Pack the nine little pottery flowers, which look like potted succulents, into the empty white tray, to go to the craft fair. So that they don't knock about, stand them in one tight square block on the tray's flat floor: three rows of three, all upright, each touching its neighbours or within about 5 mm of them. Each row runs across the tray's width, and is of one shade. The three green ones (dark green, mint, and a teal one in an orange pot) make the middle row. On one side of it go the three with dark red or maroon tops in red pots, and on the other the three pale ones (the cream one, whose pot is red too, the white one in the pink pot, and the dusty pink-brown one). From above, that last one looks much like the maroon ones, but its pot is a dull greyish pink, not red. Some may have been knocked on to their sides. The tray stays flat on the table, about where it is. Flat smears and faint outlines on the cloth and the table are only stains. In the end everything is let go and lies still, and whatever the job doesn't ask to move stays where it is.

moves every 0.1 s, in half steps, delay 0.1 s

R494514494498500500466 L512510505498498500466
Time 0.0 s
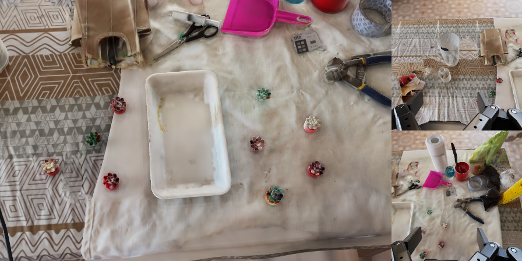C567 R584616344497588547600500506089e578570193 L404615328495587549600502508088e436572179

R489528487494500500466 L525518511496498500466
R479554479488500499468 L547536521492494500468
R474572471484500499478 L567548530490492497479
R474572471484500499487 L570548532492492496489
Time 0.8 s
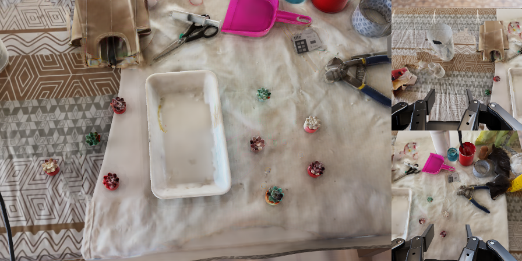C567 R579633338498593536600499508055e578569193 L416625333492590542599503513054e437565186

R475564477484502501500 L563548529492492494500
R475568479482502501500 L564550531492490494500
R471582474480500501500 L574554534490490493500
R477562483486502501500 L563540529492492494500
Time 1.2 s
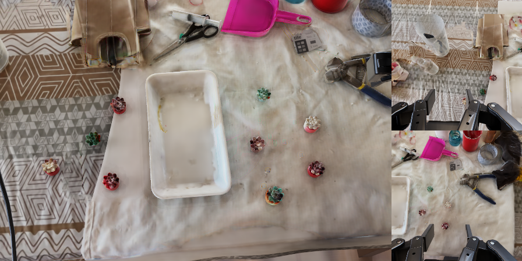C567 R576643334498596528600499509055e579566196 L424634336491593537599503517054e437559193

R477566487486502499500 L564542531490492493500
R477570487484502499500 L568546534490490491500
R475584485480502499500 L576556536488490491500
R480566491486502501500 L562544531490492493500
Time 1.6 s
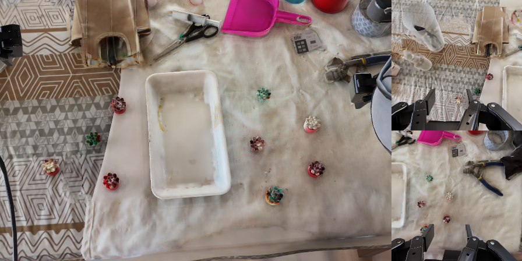C567 R573654330499598519599499510055e579562201 L432641339490594531598503521054e437554201

R480570491484502501500 L562548531490492491500
R480574491484502501500 L564552533490490491500
R477586489480502499500 L570560536488488491500
R480566493486502499500 L557546529490490493500
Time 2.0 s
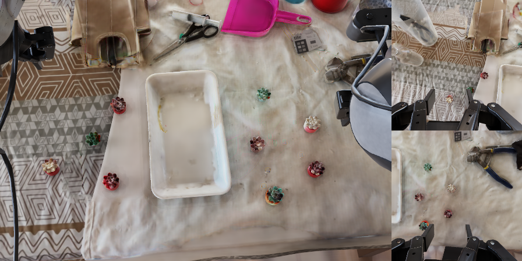C567 R571665328499600510599500511055e579556210 L439649342491596526597503524054e437549211

R482572493484502499500 L556552531490490491500
R482576493484502499500 L554556533490490491500
R480588491482502499500 L558566535488488491500
R482568495486502499500 L546550530490490493500
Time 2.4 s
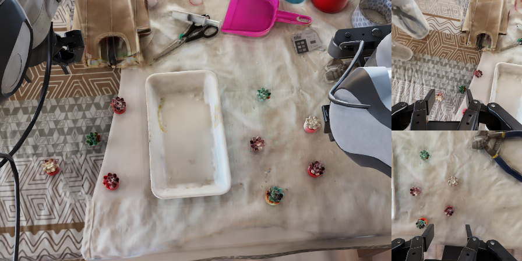C567 R569675326501600502599499512055e578549222 L447658344492598520596502528054e437545223

R484572495484502499500 L548556533490490493500
R486574499484504499500 L548560535490490493500
R484580501484504499500 L550570535490488495500
R486562505488504499500 L540554530492492496500
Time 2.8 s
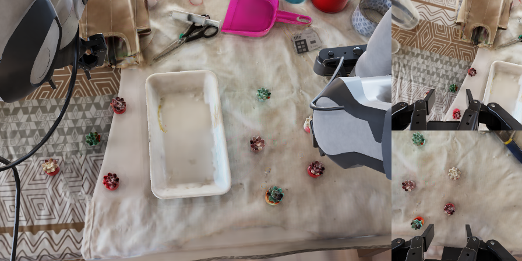C567 R568686323502600494599499513055e577545236 L454667347495599514595501532054e437544236

R488554507490504499500 L540560530492492496500
R487546509492504502500 L540566532492490496500
R489546509492504502500 L542576532490490495500
R489534509494502500500 L537558528492492496500
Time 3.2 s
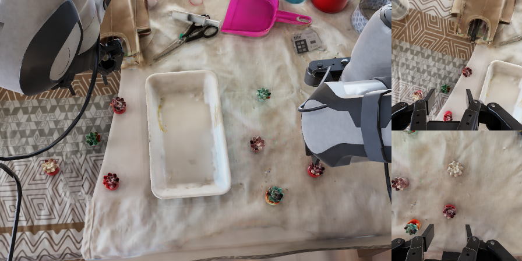C567 R567695322502599488599499513055e576543250 L459676349495600509593501536054e435544249

R491528512 L537564528492492494500
R491522512 L533566528492492494500
R491520512 L531566526494492494500
R493516510 L529556524494494494500
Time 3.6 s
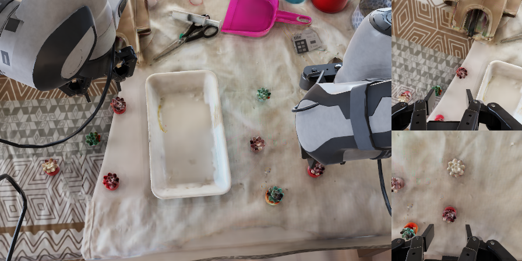C567 R567700322502599485599500513055e575543258 L463686351497600503592501540054e432546263

R493508510 L523550521496494496500
R493504510 L515540521498494498500
R493500510 L511534519
R493498510 L509528517500496498500
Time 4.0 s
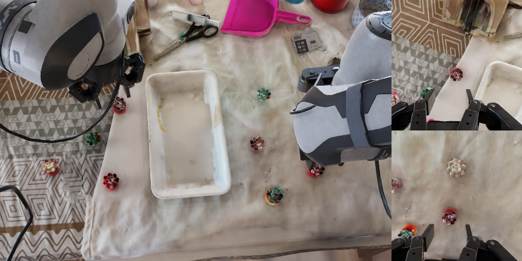C567 R567701322502599485599500513055e574543261 L466694352499600500591501542054e430549273

R495498510 L509522515
R496498508 L507514514
R496498506 L507512512
L507512512
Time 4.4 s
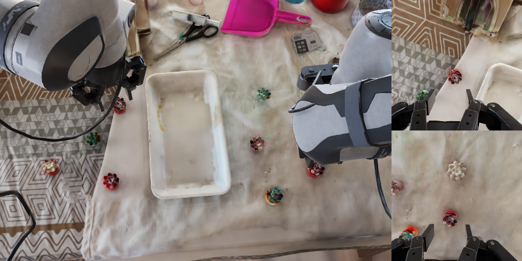C567 R566701324502599486599499512055e574543261 L466698353501600498590500543054e428551277

L507514510
L507514510
L505508510
L505504512
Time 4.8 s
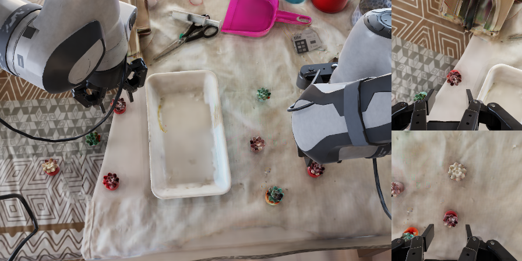C567 R566701324502599486599499512055e574543261 L467700353501600498590500543054e428552279

L503500512
L503498512
L503496510
L505496510
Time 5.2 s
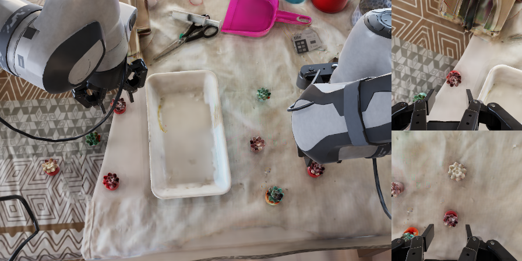C567 R566701324502599486599499512055e574543261 L467701353501600498590500543054e428553280

L506498508
L504498504
hold
hold
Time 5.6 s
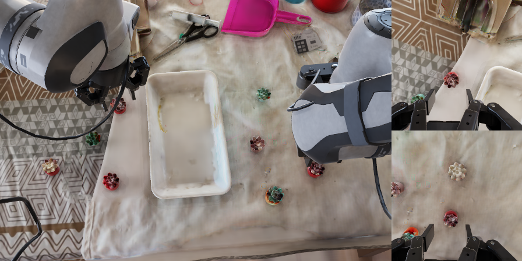C567 R566701324502599486599499512055e574543262 L468701354500600500590500543054e429553280

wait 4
R500514498
R500530498
R500542498
R500550496
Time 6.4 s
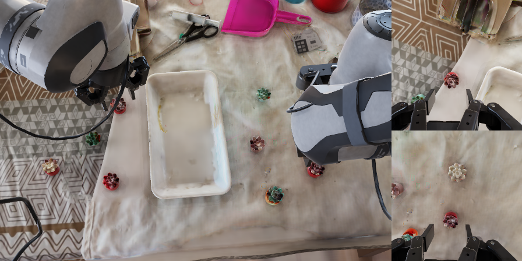C567 R566702324502599486599500512055e574543264 L467701354500600500590500543054e429553280

R500544494
R500538494
R500524498
R500514500
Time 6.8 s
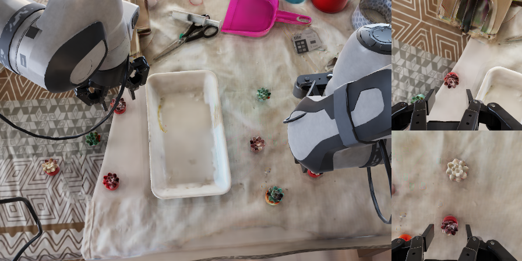C567 R566708323502599486599500512055e573545271 L467701354500600500590500543054e429553280

R500506502
R500502504
hold
hold
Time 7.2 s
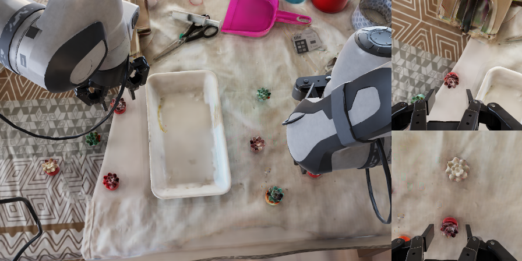C567 R566710323502599486599500512055e573545273 L467701354500600500590500543054e429553280

R502502500
R502502500
R502502500500500500464
R502502500500500500464
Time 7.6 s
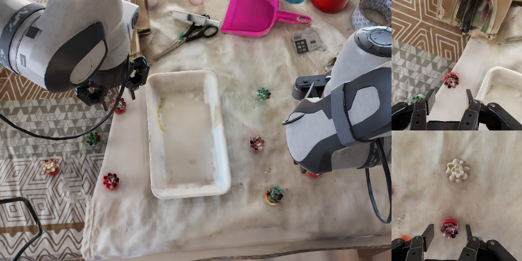C567 R566710323502599486599500512053e573545273 L467701354500600500590500543054e429553280

R502502500500500500466
R502502500500500500475
R502502500500500500485
R502502500500500500490
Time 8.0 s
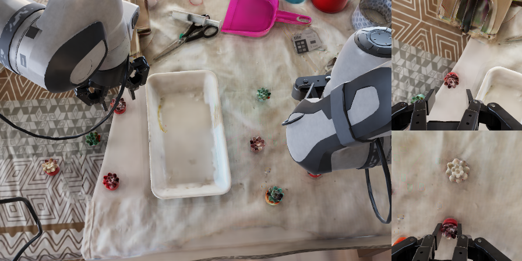C567 R566710323502599486599500512029e573545274 L467701354500600500590500543054e429553280

R498484502500500500490
R494466504500500500490
R463442516
R437418527
R414418534
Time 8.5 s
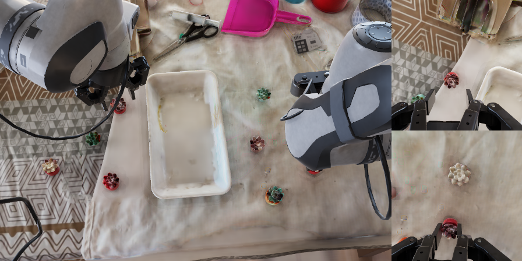C567 R564707325502599486599500512029e573545272 L467701354500600500590500543054e429553280

R406426533
R408442529
R433460518
R433470518
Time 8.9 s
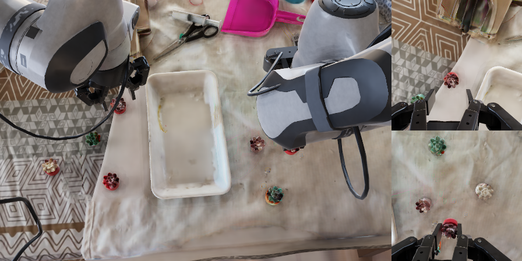C567 R551699332502599488599499513029e571544266 L468701354500600500590500543054e429553280

R429476522
R416480528
R429486522494504502490
R427492524494504502490
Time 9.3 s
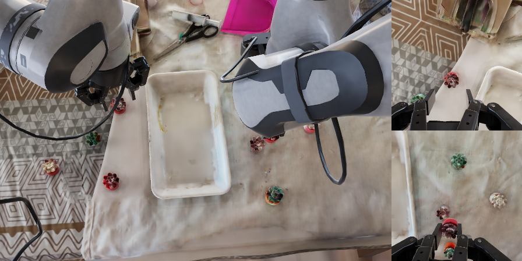C567 R541695336502599489599499513029e569544267 L468701354500600500590500543054e429553280

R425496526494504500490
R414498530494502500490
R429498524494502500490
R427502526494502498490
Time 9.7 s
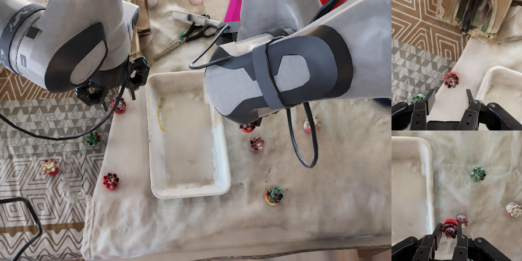C567 R529694341501599489599500512029e566546272 L468701354500600500590500543054e429553280

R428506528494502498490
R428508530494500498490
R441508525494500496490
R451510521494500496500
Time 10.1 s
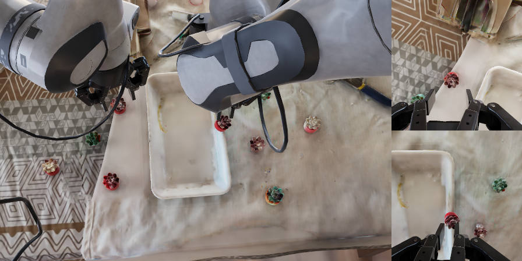C567 R518695346500599488599502511020e563548279 L468701354500600500590500543054e429553280

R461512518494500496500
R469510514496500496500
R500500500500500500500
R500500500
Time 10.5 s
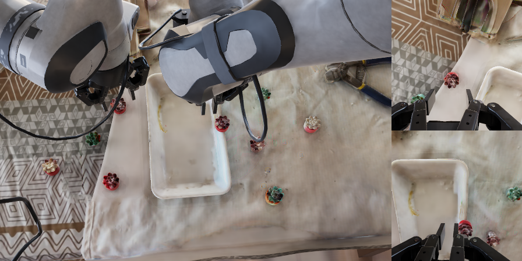C567 R512697349499599488599502511019e560550284 L467701354500600500590500543054e429553280

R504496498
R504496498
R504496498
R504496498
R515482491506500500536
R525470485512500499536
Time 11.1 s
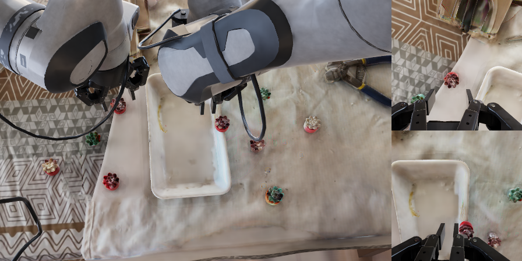C567 R512697349499599488599502510020e560550284 L467701354500600500590500543054e429553280

R537464478516498499533
R546464472518498499525
R546466472516498497516
R543472474514500497508
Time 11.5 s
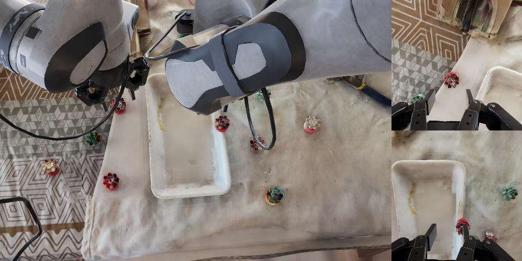C567 R514695348498600493599503511051e562548280 L467701354500600500590500543054e429553280

R537476478512500497500
R531488484510500497500
R525498489506500496500
R519506491
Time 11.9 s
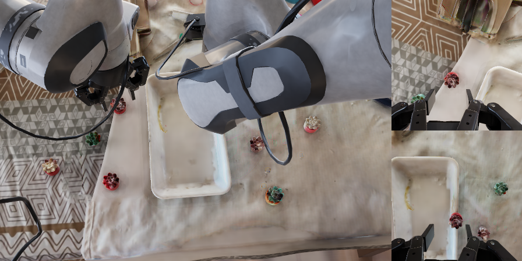C567 R518693345499600498599501511055e564546274 L467701354500600500590500543054e429553280

R516508495
R514506497
R512504499
R510502501
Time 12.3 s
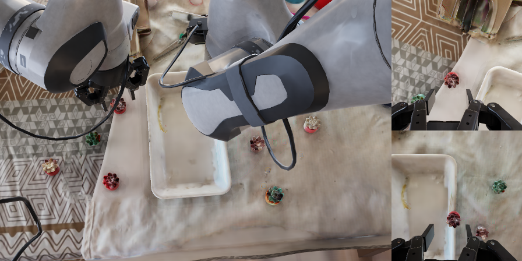C567 R519694344499600499599501512055e564546274 L467701354500600500590500543054e429553280

R508502500
R508500500
R508500500
R506500500
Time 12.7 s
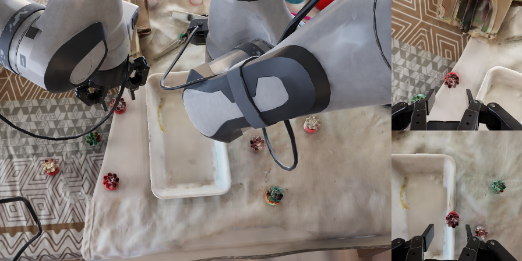C567 R519694344500600499599500511055e564546274 L467701354500600500590500543054e429553280

R504500500
hold
hold
hold
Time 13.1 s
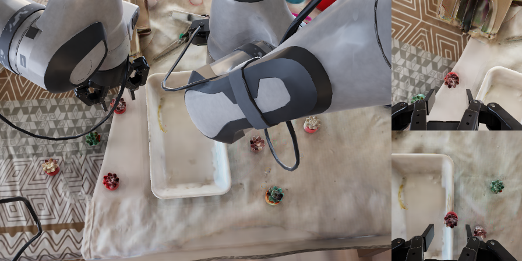C567 R520695344500600500599500511055e564546274 L467701354500600500590500543054e429553280

R498512502
R498528502
R498542502
R498552502
R496550500
R496542500
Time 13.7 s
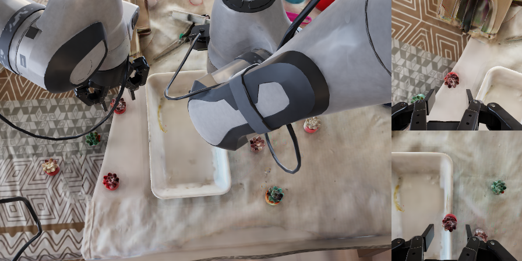C567 R520699344500600501599500511055e563547277 L467701354500600500590500543054e429553280

R496528502
R496518502
R494510504
R494506504
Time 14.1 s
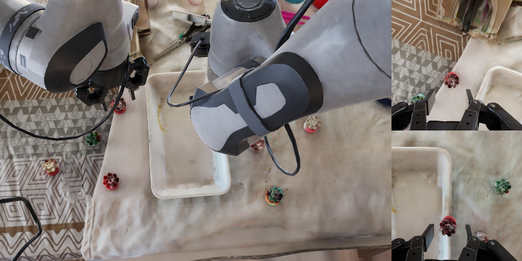C567 R520702344500600500599500511055e562549280 L467701354500600500590500543054e429553280

R494506504
R494506504
R494506504
R494506504
R494504504500500500464
R496504504500500500464
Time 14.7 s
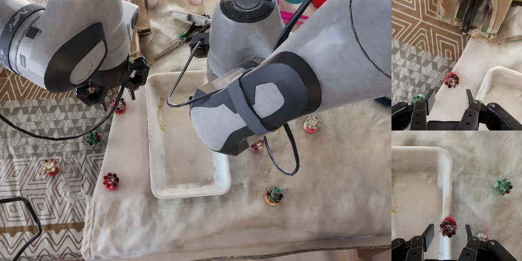C567 R520703344500600500599500511053e562549281 L467701354500600500590500543054e429553280

R498502502500500500466
R500502500500500500476
R500500500500500500485
R500500500500500500490
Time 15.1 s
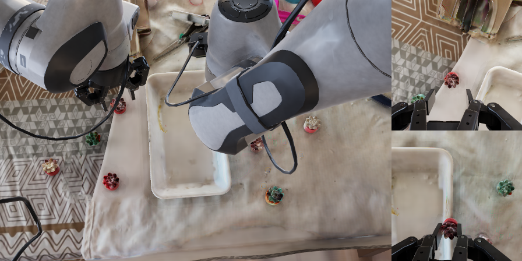C567 R520704344500600500599500511028e561549282 L467701354500600500590500543054e429553280

R500490500500500500490
R500482500500500500490
R483464509
R465448516
R455452518
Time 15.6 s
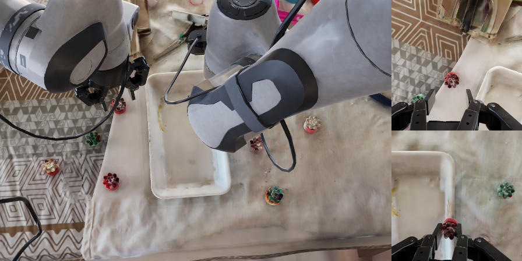C567 R518702346500600501599500511028e561549282 L467701354500600500590500543054e429553280

R453460514
R460474506
R470484502
R476492501
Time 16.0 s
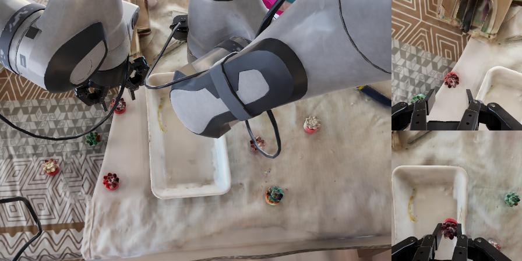C567 R511698350499600502599500512028e560549281 L467701354500600500590500543054e429553280

R484496499
R488504497
R492510496
R494514494
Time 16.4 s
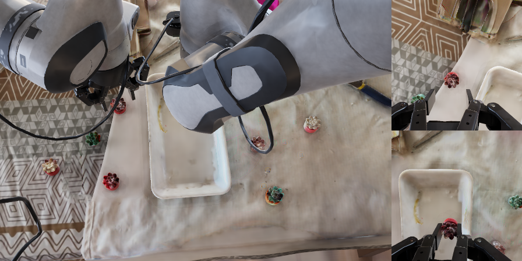C567 R509697351499600502599501511028e560550282 L467701354500600500590500543054e429553280

R496518494
R496512494
R496508496
R496502498
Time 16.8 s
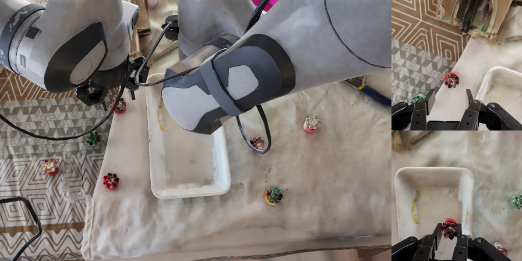C567 R509700350500600500599500511028e559551284 L467701354500600500590500543054e429553280

R496498498
R496498498
R496498498
R498498498
R498498496
hold
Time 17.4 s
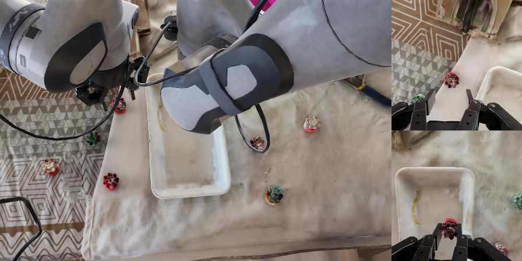C567 R508700350500600500599500511028e559551285 L467701354500600500590500543054e429553280

hold
hold
hold
hold
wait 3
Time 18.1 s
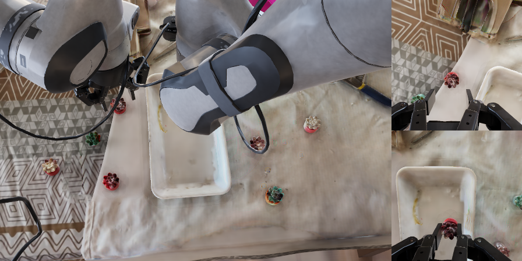C567 R508700350500600500599500511028e559551285 L467701354500600500590500543054e429553280

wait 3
R500512500 L500514502
R502526502 L500528502
R502538500 L500542502
R502548502 L500552502
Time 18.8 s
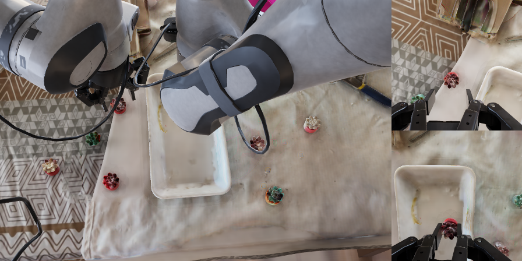C567 R509701350501600499599500511028e558551285 L467701354500600500590499543054e429553280

R500546504 L502552502
R500542506 L504546500
R500530508 L506532502
R497520510 L506522504
